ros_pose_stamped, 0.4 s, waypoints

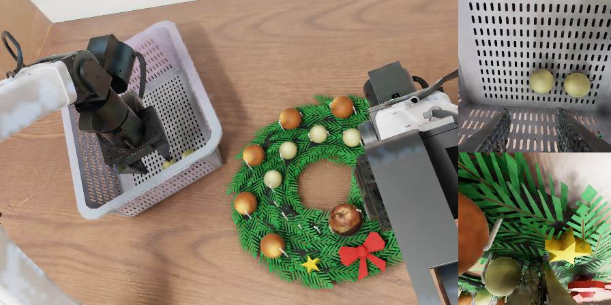R 265 -81 31, -5 37 -93, -92 -37 -10, 0. L 324 287 73, 0 6 -100, 56 -83 -5, 39. Camera -2 -201 699, 43 44 -79, 21 -90 -39
right_pose: {position: {x: 0.2652, y: -0.0809, z: 0.0309}, orientation: {x: -0.819, y: 0.541, z: 0.124, w: 0.144}}
right_gripper: {position: 0.0000}
left_pose: {position: {x: 0.3243, y: 0.2875, z: 0.0730}, orientation: {x: -0.955, y: -0.294, z: -0.010, w: 0.030}}
left_gripper: {position: 0.0395}

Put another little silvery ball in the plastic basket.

right_pose: {position: {x: 0.2574, y: -0.0875, z: 0.0172}, orientation: {x: -0.820, y: 0.545, z: 0.125, w: 0.122}}
left_pose: {position: {x: 0.3247, y: 0.2202, z: 0.1377}, orientation: {x: -0.978, y: -0.204, z: -0.021, w: 0.035}}
left_gripper: {position: 0.0397}
